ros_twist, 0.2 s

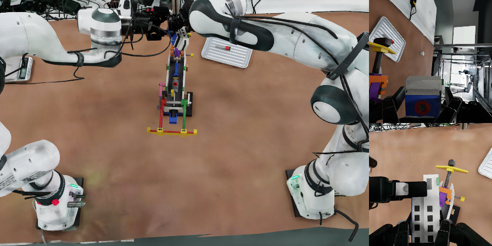R 495 9 402, 18 36 -92, 21 -93 -32, 45. L 543 21 397, 23 -92 -32, 9 -30 95, 74. Camera -271 20 1221, 43 -2 -90, -4 -100 0

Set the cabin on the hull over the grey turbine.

right_twist: {linear: {x: 0.000, y: 0.000, z: 0.000}, angular: {x: 0.00, y: 0.00, z: 0.00}}
right_gripper: {position: 0.005}
left_twist: {linear: {x: 0.000, y: 0.000, z: 0.000}, angular: {x: 0.00, y: 0.00, z: 0.00}}
left_gripper: {position: 0.035}
